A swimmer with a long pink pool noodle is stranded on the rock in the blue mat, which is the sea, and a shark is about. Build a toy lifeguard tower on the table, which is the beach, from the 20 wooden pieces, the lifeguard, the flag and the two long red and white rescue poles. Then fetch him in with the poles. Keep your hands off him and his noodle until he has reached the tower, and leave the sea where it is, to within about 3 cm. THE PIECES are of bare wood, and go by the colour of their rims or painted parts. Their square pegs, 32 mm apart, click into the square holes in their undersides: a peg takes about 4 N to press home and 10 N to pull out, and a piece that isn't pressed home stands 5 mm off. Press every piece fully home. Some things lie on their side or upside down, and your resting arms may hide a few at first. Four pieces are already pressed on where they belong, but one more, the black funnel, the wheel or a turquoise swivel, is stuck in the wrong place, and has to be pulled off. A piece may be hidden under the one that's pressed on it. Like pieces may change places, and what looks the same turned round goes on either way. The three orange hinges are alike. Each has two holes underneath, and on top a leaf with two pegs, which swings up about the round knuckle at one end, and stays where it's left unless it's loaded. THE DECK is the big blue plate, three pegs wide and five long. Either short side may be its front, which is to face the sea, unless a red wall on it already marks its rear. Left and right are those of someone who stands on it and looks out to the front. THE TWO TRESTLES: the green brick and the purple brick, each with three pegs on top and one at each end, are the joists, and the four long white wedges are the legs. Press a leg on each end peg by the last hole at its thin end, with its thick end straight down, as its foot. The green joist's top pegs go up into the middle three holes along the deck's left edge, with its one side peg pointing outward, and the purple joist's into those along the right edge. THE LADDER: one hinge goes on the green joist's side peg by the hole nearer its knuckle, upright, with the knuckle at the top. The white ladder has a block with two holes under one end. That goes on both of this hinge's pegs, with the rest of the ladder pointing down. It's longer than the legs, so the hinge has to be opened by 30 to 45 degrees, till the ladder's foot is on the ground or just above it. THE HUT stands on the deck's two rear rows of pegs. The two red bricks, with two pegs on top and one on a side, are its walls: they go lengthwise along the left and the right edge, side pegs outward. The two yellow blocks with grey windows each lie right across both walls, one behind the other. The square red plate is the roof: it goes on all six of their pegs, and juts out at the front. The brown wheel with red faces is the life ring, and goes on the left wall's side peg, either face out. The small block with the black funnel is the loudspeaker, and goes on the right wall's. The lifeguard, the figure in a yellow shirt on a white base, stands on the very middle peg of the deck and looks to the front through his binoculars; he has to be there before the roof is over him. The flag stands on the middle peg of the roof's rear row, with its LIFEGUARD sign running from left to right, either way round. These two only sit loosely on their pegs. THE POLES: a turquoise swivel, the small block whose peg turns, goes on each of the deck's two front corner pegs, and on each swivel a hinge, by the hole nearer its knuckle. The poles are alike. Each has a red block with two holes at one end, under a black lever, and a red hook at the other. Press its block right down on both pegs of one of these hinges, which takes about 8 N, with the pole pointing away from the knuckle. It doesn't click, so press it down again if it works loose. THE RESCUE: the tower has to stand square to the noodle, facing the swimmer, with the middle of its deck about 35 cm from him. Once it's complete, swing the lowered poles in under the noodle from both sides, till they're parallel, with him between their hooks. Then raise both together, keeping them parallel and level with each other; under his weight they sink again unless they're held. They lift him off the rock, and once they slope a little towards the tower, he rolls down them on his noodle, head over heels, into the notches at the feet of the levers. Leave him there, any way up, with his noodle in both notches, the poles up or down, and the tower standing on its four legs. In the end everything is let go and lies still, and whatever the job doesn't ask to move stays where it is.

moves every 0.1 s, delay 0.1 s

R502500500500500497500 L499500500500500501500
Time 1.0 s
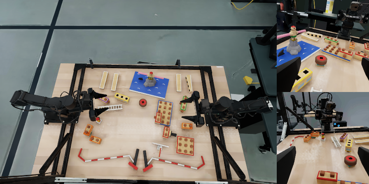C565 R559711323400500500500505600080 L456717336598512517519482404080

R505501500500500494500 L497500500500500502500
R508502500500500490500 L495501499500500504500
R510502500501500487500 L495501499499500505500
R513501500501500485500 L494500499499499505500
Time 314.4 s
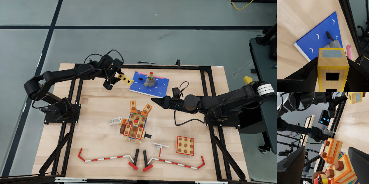C565 R521701332407519531529591530054 L476723382565569532540433563031

R500500504498503503500 L508494503506503496490
R501500504497504504500 L511492502507504494490
R501500505496504504500 L513490502509504493490
R501501504497503503500 L509494501507503495490
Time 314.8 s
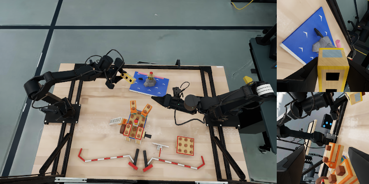C565 R521701334407516534525593525054 L480721384571561535538425554031

R501500504498503503500 L508493501507503496490
R501500504497503503500 L510492500507503495490
R501500505497504504500 L512491499508504494490
R501501504497503503500 L510492499506503495490
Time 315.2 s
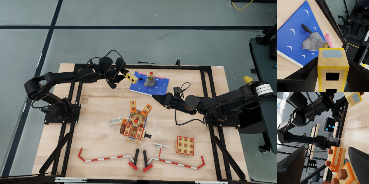C565 R521700335408513538522595520054 L484718384577552537534417544031

R501500504497503503500 L510492498506503495490
R501500504497503504500 L511491496506503495490
R501500505497503504500 L511491496507504494490
R501500505497503504500 L510491496507504494490
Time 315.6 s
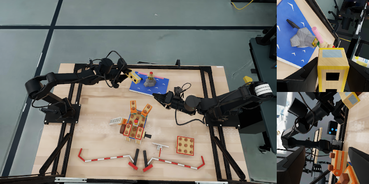C565 R522700337409510541517597515054 L488715383582542538530411535031

R501500504497503503500 L510492495506504494490
R501500505498503503500 L511491493506504494490
R501500505498503503500 L510491492506503494490
R501500504497502504500 L510491492506503494490
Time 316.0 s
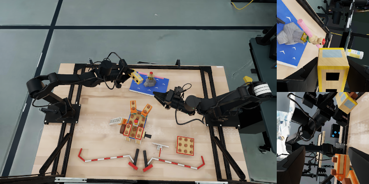C565 R522700339411507545513599511054 L493711380588531536523406524031

R501500503497502503500 L507494495504503496490
R501501503498502502500 L507494494503503496490
R501501504498502502500 L507493492504503496490
R501500505498503503500 L509492490505504495490
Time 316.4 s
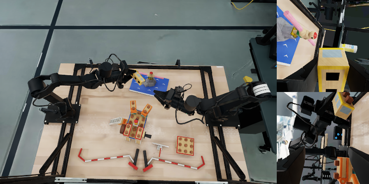C565 R522700340412505546509599508054 L495709378591524534518404519031

R500500505497503503500 L509492490504504494490
R500500504498502503500 L508493491504503495490
R500500504498502503500 L507493490504503495490
R500500504498502503500 L506494490503503495490
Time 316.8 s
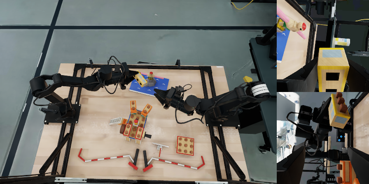C565 R522699342413502549505600504054 L499706374594515531512401512031

R499501504498502502500 L505495491502503496490
R499500504498501502500 L505495491502503496490
R499500504499501502500 L505495491502503496490
R499500503499501502500 L504495492502502497490
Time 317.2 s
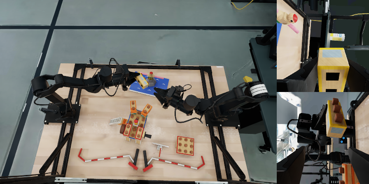C565 R522699344414501551502600502054 L501704371596508527506401508031

R499500503 L504496493502502497490
R499500502499501501500 L503498496502501498490
R498500503 L502498496502501498490
R497500502 L502498496501501498490
